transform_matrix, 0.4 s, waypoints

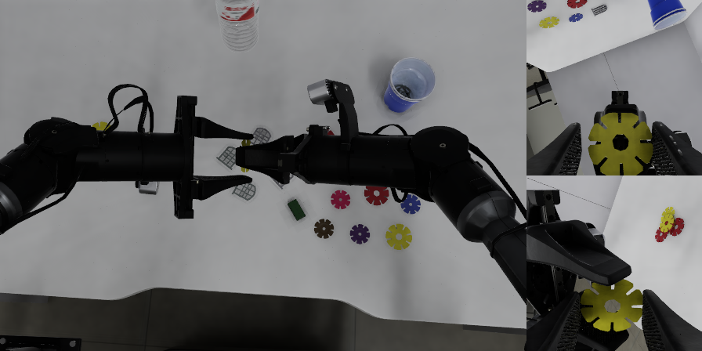R 292 2 234, 10 93 -37, 35 -38 -86, 40. L 288 19 228, 16 -91 -39, 93 2 35, 46. Camera 104 -22 874, 24 2 -97, 7 -100 0
right matrix: 0.932 0.348 0.098 0.292 0.043 -0.376 0.926 0.002 0.359 -0.859 -0.366 0.234; gripper: 0.040
left matrix: 0.315 0.935 0.164 0.288 0.419 0.018 -0.908 0.019 -0.852 0.355 -0.386 0.228; gripper: 0.046

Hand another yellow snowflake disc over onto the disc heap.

right matrix: 0.931 0.352 0.099 0.292 0.044 -0.376 0.926 0.001 0.363 -0.857 -0.365 0.234; gripper: 0.055
left matrix: 0.329 0.929 0.168 0.292 0.415 0.017 -0.910 0.018 -0.848 0.369 -0.380 0.231; gripper: 0.034
